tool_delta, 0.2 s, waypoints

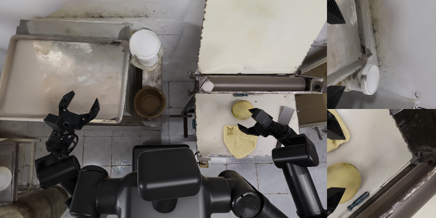R 434 926 122, -24 89 39, 62 -17 77, 84. L -316 771 209, 27 28 92, 96 1 -29, 103. Camera 1068, 2 98 18, 100 -2 0

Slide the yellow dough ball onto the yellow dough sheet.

R474523499506490486493
